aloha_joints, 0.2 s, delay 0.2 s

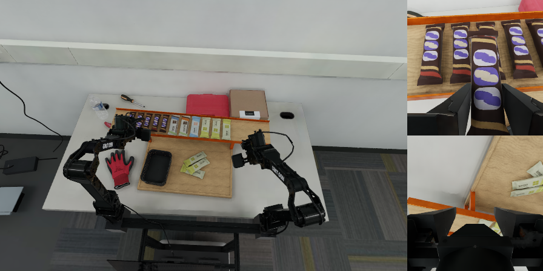R joints 17 80 42 -27 -1 -2, 290 -244 253, 40 14 -90, -33 94 0, 64. L joints -1 99 43 10 3 4, 414 321 235, 70 -7 -71, -9 -100 0, 28. Camera -164 -39 1213, 51 1 -86, 7 -100 3
[-0.014, 1.732, 0.745, 0.177, 0.047, 0.067, 0.35, 0.293, 1.391, 0.729, -0.468, -0.022, -0.039, 0.80]

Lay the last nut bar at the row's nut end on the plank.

[0.120, 1.816, 0.873, 0.126, 0.121, 0.157, 0.16, 0.293, 1.391, 0.729, -0.468, -0.022, -0.039, 0.81]
